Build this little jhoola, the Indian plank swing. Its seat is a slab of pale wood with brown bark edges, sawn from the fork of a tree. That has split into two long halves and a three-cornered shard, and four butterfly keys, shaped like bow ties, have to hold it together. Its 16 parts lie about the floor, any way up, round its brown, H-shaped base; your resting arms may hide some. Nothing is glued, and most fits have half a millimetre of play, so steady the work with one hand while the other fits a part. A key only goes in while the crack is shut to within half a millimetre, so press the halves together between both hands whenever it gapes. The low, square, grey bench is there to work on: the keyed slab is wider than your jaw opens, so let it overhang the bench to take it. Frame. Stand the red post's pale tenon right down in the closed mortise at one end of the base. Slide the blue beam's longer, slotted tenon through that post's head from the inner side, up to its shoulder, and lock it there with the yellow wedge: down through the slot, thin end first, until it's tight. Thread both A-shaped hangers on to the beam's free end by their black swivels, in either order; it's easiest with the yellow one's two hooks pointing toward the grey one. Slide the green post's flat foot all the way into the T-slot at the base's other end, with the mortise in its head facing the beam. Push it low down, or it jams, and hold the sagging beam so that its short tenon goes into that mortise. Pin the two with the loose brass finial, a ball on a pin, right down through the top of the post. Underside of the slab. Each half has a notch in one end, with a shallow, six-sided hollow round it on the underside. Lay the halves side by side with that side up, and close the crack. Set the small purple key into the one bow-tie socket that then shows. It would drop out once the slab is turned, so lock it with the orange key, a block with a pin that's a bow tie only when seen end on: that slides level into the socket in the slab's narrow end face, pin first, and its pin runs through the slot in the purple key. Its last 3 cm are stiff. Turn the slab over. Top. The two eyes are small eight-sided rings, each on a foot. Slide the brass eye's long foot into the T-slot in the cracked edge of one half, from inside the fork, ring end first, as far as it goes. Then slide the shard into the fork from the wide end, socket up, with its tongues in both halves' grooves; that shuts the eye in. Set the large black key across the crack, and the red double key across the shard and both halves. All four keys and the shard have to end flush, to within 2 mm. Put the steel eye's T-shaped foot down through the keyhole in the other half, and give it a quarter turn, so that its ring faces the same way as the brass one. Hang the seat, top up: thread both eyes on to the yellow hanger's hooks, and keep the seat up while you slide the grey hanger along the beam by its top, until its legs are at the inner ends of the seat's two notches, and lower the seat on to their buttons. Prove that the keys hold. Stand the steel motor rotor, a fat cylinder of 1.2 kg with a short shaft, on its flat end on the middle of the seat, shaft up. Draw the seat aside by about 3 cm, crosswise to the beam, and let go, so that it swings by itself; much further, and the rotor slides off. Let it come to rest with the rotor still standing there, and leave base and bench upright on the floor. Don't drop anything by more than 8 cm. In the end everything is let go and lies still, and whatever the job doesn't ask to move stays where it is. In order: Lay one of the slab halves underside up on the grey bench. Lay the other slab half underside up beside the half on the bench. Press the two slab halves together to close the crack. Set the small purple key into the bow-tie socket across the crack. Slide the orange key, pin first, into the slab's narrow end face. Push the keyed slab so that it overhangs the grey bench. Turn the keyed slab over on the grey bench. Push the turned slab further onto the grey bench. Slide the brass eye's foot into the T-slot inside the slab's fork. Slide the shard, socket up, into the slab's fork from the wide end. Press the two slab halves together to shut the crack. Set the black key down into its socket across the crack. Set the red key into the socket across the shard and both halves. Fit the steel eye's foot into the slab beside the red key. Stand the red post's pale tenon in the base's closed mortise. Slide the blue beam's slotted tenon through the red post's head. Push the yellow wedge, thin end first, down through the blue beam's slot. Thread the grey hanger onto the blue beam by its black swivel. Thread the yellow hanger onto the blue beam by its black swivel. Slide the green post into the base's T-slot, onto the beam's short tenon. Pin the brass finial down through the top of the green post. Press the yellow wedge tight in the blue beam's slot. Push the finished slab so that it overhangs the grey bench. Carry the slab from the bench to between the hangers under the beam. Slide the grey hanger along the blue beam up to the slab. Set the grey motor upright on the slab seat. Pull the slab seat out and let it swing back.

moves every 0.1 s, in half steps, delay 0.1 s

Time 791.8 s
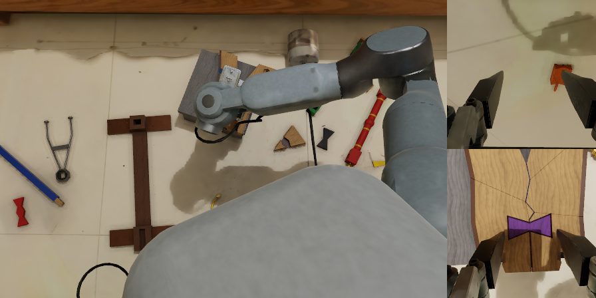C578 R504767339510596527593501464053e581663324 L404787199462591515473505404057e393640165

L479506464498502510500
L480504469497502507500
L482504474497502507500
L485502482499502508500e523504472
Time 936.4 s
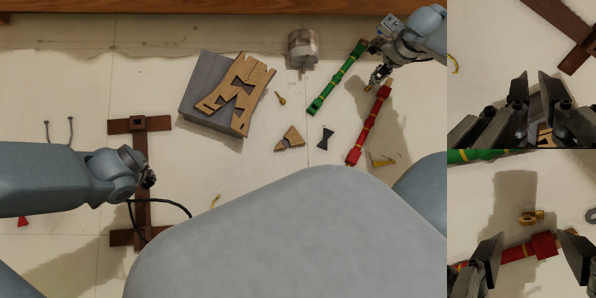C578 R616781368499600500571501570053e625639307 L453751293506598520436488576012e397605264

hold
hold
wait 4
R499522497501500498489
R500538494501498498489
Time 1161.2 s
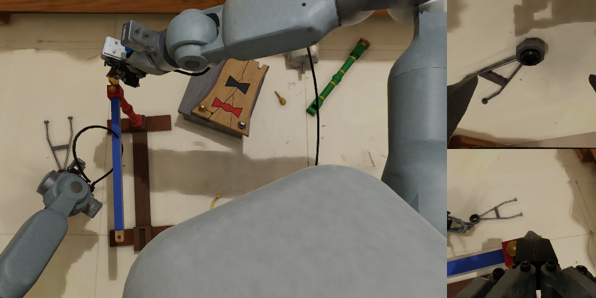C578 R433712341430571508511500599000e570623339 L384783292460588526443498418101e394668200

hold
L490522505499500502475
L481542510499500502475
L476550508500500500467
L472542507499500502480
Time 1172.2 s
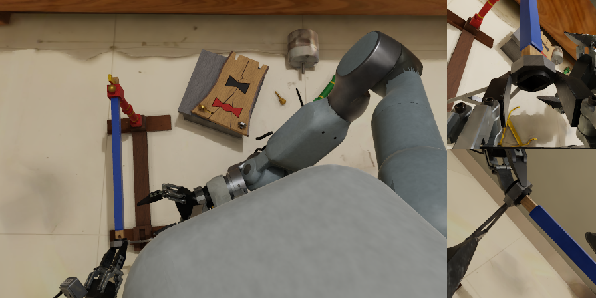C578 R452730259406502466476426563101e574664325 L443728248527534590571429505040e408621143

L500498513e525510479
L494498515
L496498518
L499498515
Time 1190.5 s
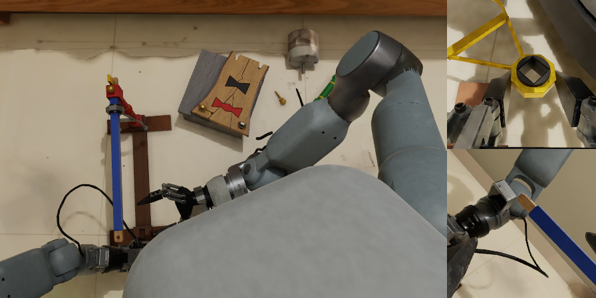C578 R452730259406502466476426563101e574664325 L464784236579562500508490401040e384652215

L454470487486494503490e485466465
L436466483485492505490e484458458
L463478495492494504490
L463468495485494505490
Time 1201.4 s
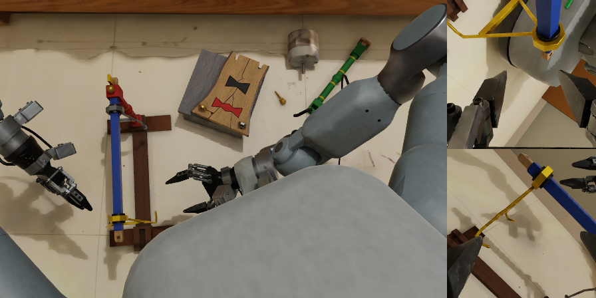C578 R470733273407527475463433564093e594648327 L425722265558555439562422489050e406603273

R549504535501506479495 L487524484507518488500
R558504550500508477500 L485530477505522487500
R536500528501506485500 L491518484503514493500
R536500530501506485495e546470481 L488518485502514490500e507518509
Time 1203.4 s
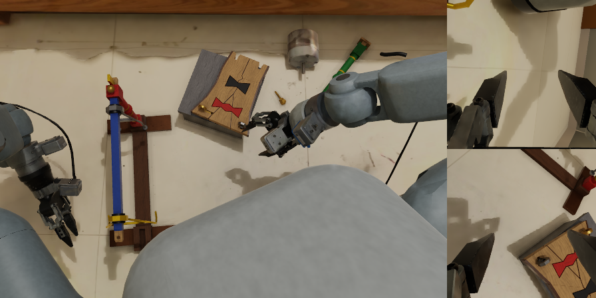C578 R517739308443582493441465573072e629619307 L411743247535550421511414450050e408624276

R547508539503506480500e516500480 L487522482507520488500
R557512547505508476500 L489526477505522487500
R534506530503504486500 L496516483501512492500e496512494
R533510532505502487495 L495514485503512491500e494510493
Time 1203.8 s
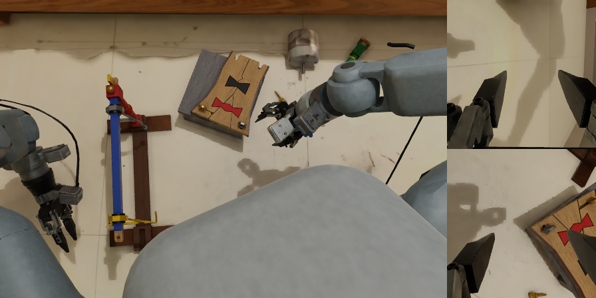C578 R526741315454589496440472575072e631619304 L408747244528551419498416446050e409627276

R549520540506504479495 L489520483507518488500
R555522546507506475500 L491522478505522487500
R550526542509502476500 L494520476505522487500
R552532543510500474500 L493520478506524485500
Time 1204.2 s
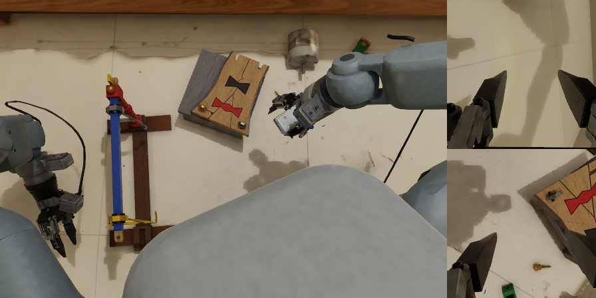C578 R536745323467595501439478576067e630618306 L405751241521553418484419444050e409628276

R550532538507502475500 L493516478506522485500
R546536536509500476495e481516523 L494516481506522485500e489502489
R549544535512498474495e476520525 L493514478506522485500e484500486
R541542526510500478500 L501516485506518485500
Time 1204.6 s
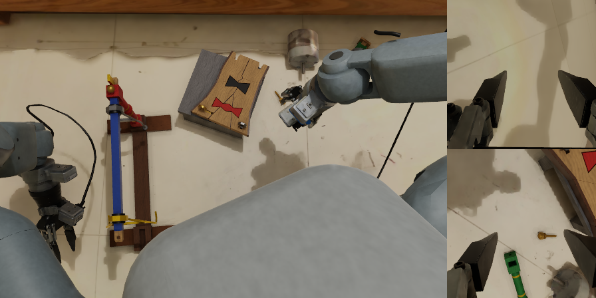C578 R546752331485599508435484574065e625620311 L403755237512555417466424445050e409628276

R540546525512498479500 L501512485506520485500
R544554525514494475500 L499512485507524486500
R540552519511494476500 L502508484505522487500e479492482
R537552520512496479500 L502506484505522487500e471494474
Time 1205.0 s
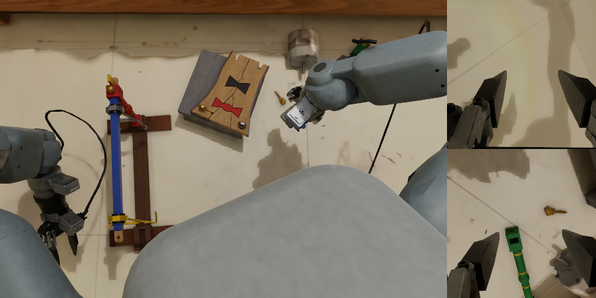C578 R554761337501599517431488572063e618624318 L401758234505558419450431448050e407627275

R538558523515494478500 L505512487508520484500
R536554518513494477500 L509508488506518483500
R534554517513494477500e529620445 L502506488506520485505
R537558520515496476500e545650412 L499508487506524485505
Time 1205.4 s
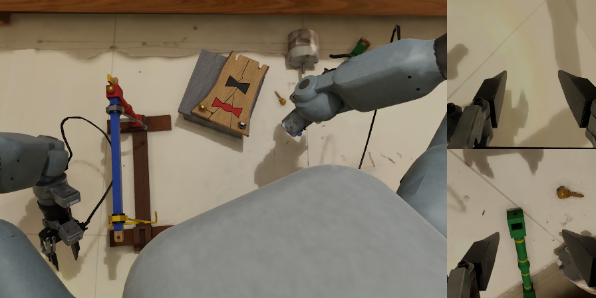C578 R560771342514595527426492566063e611633321 L401760232498562421436439453051e403626272

R546560515513502477500e531632418 L503508486505520487500e478496479
R556566515514502475500e505610436 L501508485506520485500e474496473
R542562513512498479500 L503510486507520486500
R533556508509498482500 L507508488505518487500
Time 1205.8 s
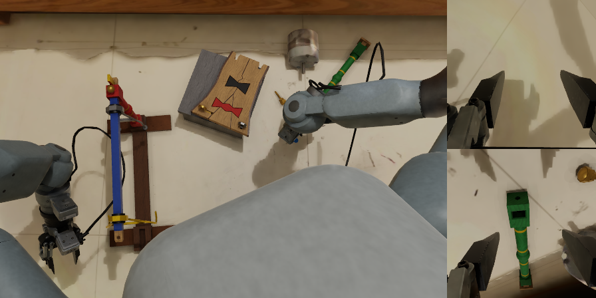C578 R567781347527588538422497563063e615656309 L399762229492566425424447462055e400624268

R523532507507500488500e492546471 L505504491503510491500
R513514500e503528474 L502506490505518487500
R504504495 L497510486509528482500
R501502498 L504512478508530479500
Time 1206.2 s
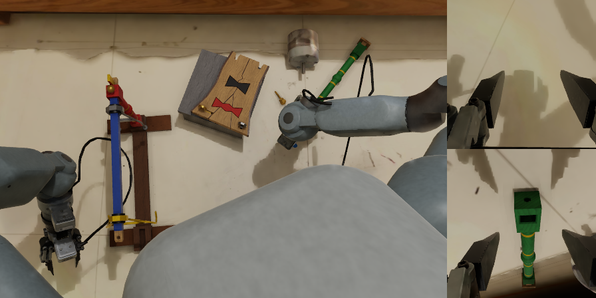C578 R570787348533585542422500563063e613664304 L398764228487570430415456472055e398623266

L503512475508530479500
Re510518474 L506506485505518487500
Re513520466 L505504487504514489505
R502502494 L498508493507520488505e504488506
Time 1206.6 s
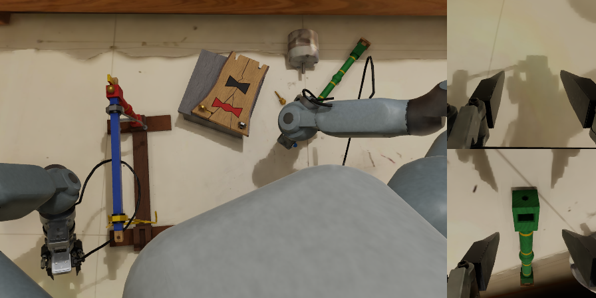C578 R570787348533585542422500562063e613666302 L398766225484575436406468486055e394621262

L501508485507520488500e507488511
R500498504 L497506484505520487500
Re510520467 L498506482505520487500
Re510524461 L497506484505520487500e504492506
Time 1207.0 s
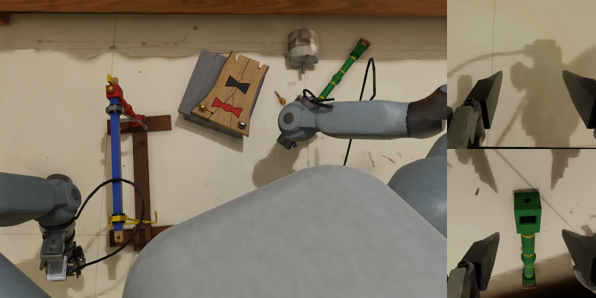C578 R570787348533585542422500562063e614667301 L397768223482580443403477499059e395619262

R505502493 L502504488503512493500e514492520
L498498493
R501498503
hold
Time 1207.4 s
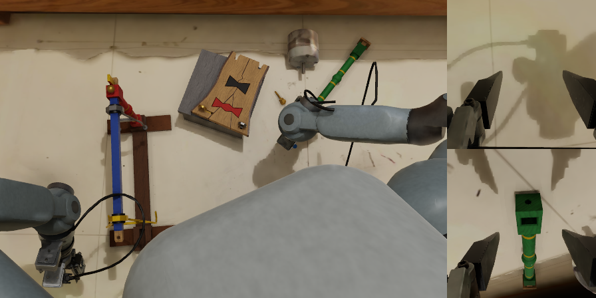C578 R570787348533585541422500563063e615669297 L397769221481582445402481506059e395618264

hold
hold
hold
hold
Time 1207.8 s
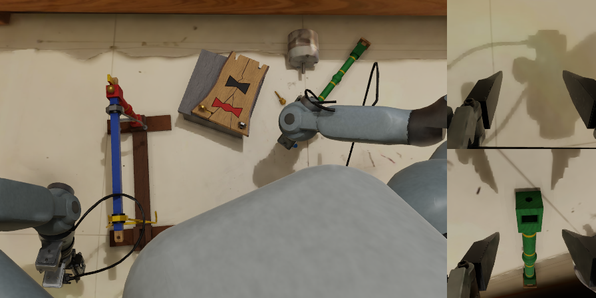C578 R571787348533585542422500563063e615669296 L397769221481582445402481506059e395618264

hold
hold
hold
R507518509500500500486
R515534518500500500486
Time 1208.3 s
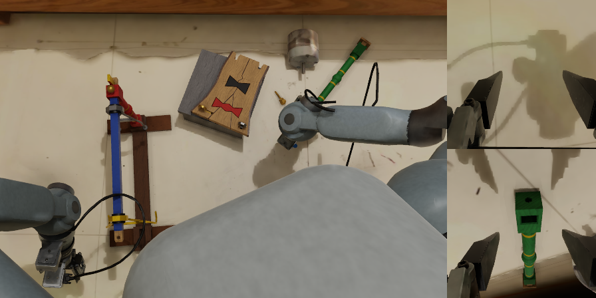C578 R570788348533585542422500562061e615670296 L397769221481582445402481506059e395618264

R518532515498500499490
R519526513500500500492e498520476
R512522513500500500494e498524471
R514524507
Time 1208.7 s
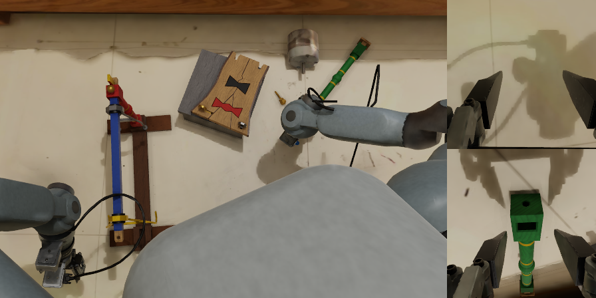C578 R572793351532585542421500562047e614673294 L397769221481582445402481506059e395618264

R510514508
R508510507
R506512507e496514482
R506514507e495518479
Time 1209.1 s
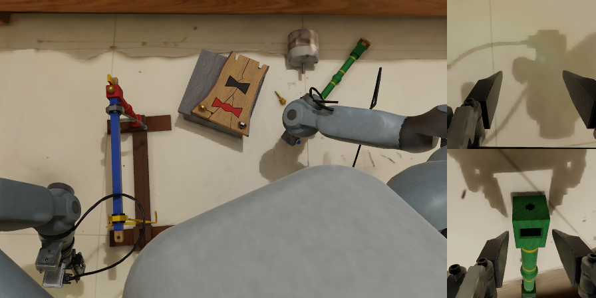C578 R574796353533585542421500562044e613675292 L397769221481582445402481506059e395618264

R509516503
R511514506
R506508507
R503504503500502500495
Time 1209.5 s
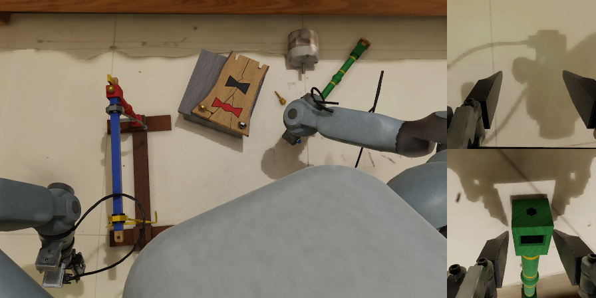C578 R575799354533585541422500562044e612677289 L397769221481582445402481506059e395618264

R499502502500500500495e499506491
Re501504492
hold
R504500500
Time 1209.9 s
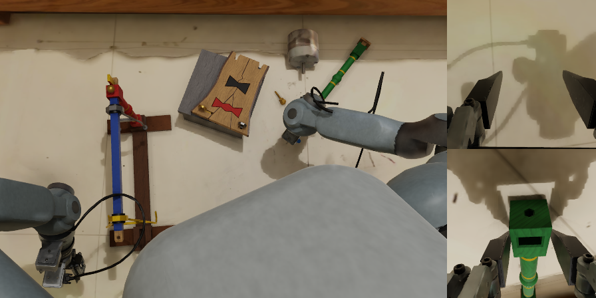C578 R575799354533585541421500562040e611678289 L397769221481582445402481506059e395618264

hold
R503498503502502501461
R501498503502502501461
R500500500500500500471
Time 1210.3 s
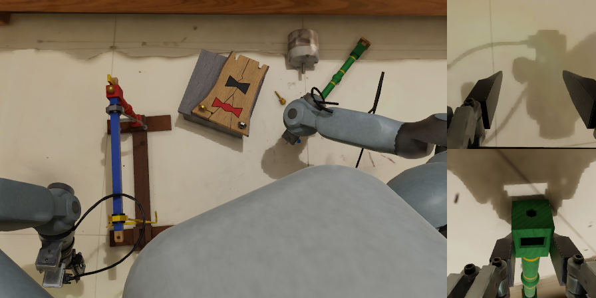C578 R575799354533585541422500562030e612678289 L397769221481582445402481506059e395618264

R500500500500500500471
R500500500500500500471
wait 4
R499472497497498501490 L509502499503514491500
R500444496 L518504496508526484500
R497428490489494507490 L524502488507524481500
R489430479481490512490 L522500487504522484500e501490503
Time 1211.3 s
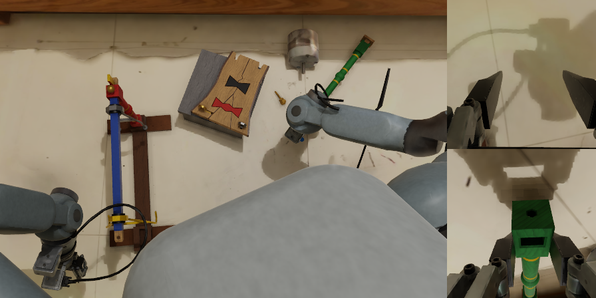C578 R576792353532586539421501561030e616674289 L399769222481585451402488517059e395617263

R493432478481490512490e550446497 L515500493505520487500e503490503
R490432475481488512490e546446496 L517500494505520487500
R490432471479488511490 L516500491507520488500
R494432476481488510490 L518500492505520487500
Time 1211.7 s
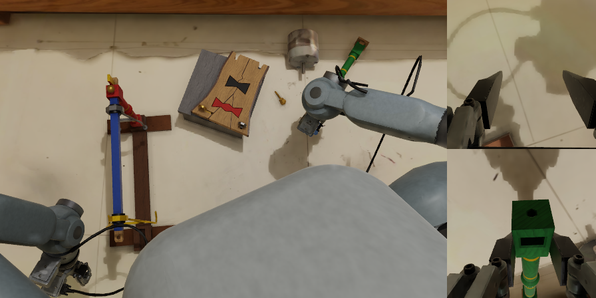C578 R575779347522594527417504555030e625662289 L402770221482589458405496532059e395615263

R488434474481488512490 L519498488505520487500
R484434468481488512490 L517500494507520486500e482496474
R483436470481490512490 L517500489505518487500e478496468
R478442468481490512490 L518500492505516487500
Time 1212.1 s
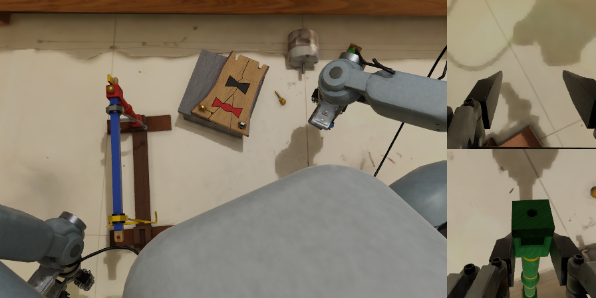C578 R573767340513598513412505547030e632651290 L405770220485592465412503546059e393614261

R473444464481488510490 L520502497505520487500
R469444458481488510490 L517500494505520487500
R479464477489492507490 L511500493503512493500e484500475
R477468476491494507490 L509500493503510493500e480500469
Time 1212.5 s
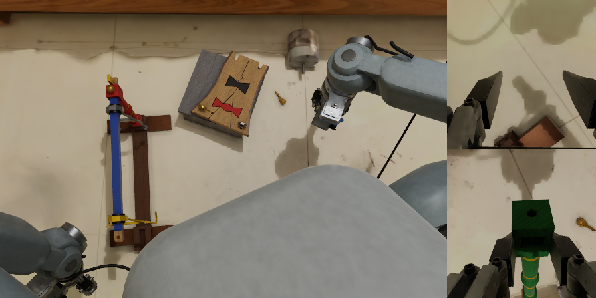C578 R568757332505600500409505540030e634644290 L409770219488595470419508558059e392614259

R469466458484492509490 L516502502506514489500
R460458453481490510490 L519500501505518487500
R472470472489494507490 L512500496503512493500
R474470473489492507490 L510500497503514493500e486500475
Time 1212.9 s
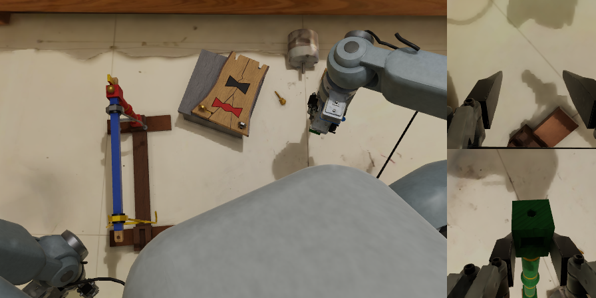C578 R562751324500599490406503535030e635642291 L411771219492596475426512566059e390613255

R469464458484490509490 L515502499504518489500e481500470
R460458453483490511490 L520502499507516488500
R473470471489494507490 L515502501505512493500
R473470469489494507490 L512500496503512493500
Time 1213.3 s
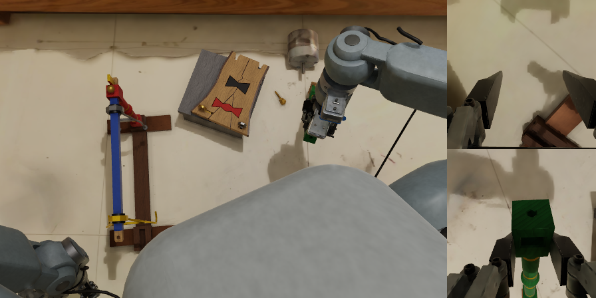C578 R556744315495598479404502529030e635642292 L414771220496598479435514575059e388613252

R465464457484490509490e495492513 L515502499504518489500e489500479
R457460450482488513490e494494517 L516500497504520489500e486498474
R473472469489492507490 L513500500503510493500
R476474468487494506490 L514500503503512491500
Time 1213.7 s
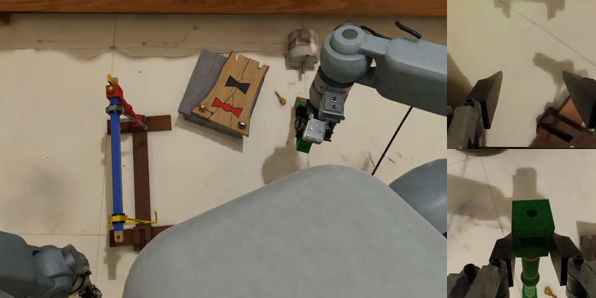C578 R550738308491595469403499524030e634641293 L417771220500598482445515582059e387613250

R464466454484492509490 L516502502506516489500
R457462450483490511490 L517502500506518489500e490502481
R470472467488492508490e490494520 L513502499503512493500e485500471
R467476468489492507490e486496525 L513502500503512493500
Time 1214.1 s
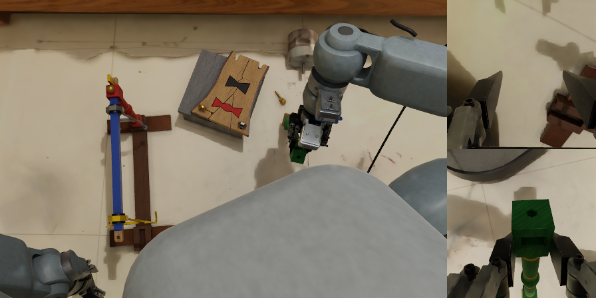C578 R543732298488590457402496519030e632643295 L420771220506599485456516589059e386613249

R462474458485492507490 L517502506506518489500
R449472447481490510490 L518502503505520487500e494502487
R466482466489492507490 L510502497503512493500e489500477
R463484467489494507490e480506525 L509502503505510493500
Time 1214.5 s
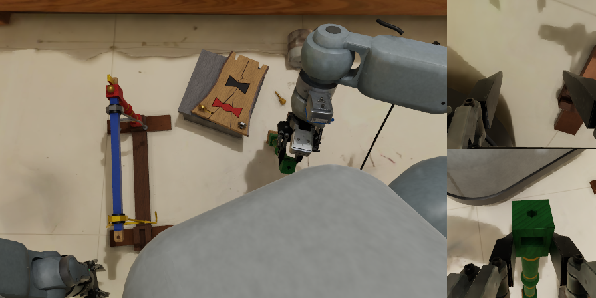C578 R536727290486584448401492515030e629645299 L424772221512598487469516594059e385613247

R454484457486492508490e473508533 L515502506506516489500
R443482451484490509490 L516502504504520489500
R462488469490494505490 L509504499502514494500e491504479
R460494470490496505490 L511504500503514493500e490504475
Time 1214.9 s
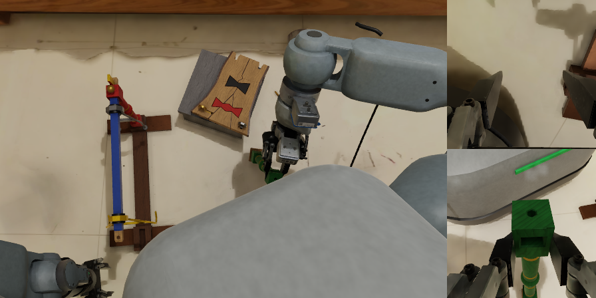C578 R527724282485578440401488510030e623649304 L427772222517598489480514597059e385614246

R450496462487494506490e461512535 L516502504506514489500
R439494452485492507490e452514542 L515502506507518488500
R461498473492494504490 L508502501503512493500
R459500472492496504490
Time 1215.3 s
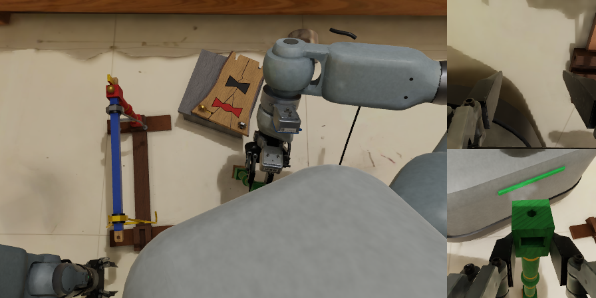C578 R518723275484573433401485507030e616653310 L431772223523597491492512599059e384614244

R447502465490496505490
R435500457486494508490e442518536
R458500469490496505490e460494534
R463502473492494504490
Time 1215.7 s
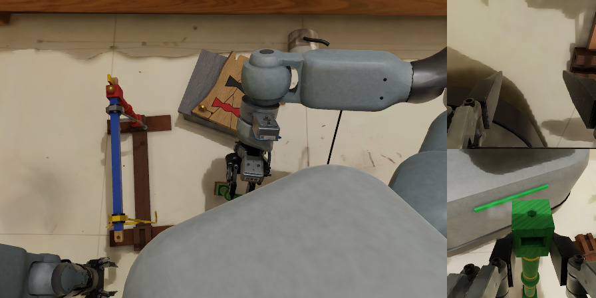C578 R507723268484567428402482505030e607658314 L430772223523597490493512599059e384614245

R449502466490494505490
R436500455487494506490
R457502471492496504490e455504524
R460502470490496503490e452498525
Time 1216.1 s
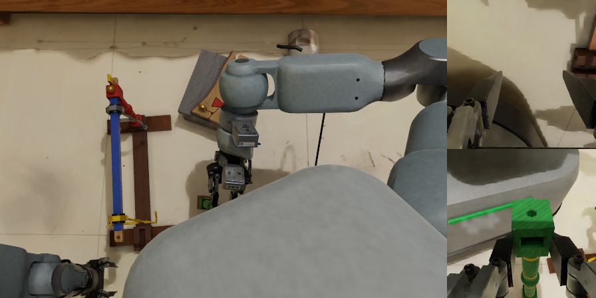C578 R498724261484562423402479503030e597661318 L430772222523597490493512599059e384614245

R451504467490494505490
R438502455487494506490 Le505502510
R458502469492496505490 Le505502510
R460502470492496504490e453506512
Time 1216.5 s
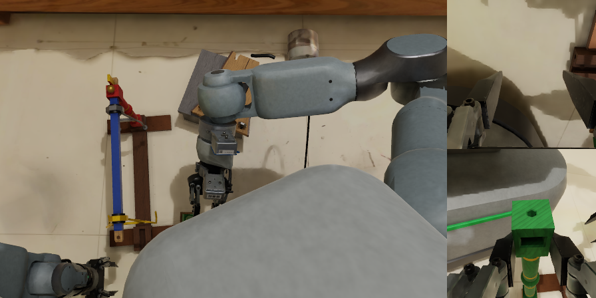C578 R488724255485556419403476501030e586664321 L431772223524597490493511599059e385614246

R450504462490496505490e440510512
R442502455487494506490
R462504471492496504490
R461504466493496502490
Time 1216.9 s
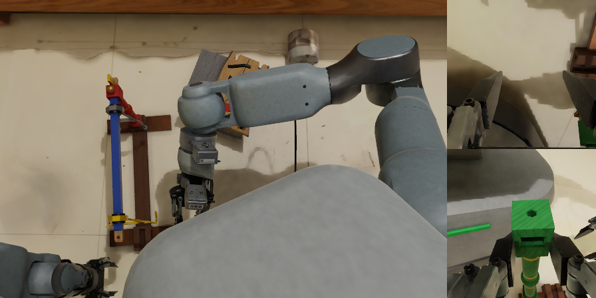C578 R478725248486550415404472500030e575668322 L430772223523597490493512599059e385615246

R451504458490496503490
R446502450490494505490e434518493
R464504465492496504490e452508497
R470504472495496502490
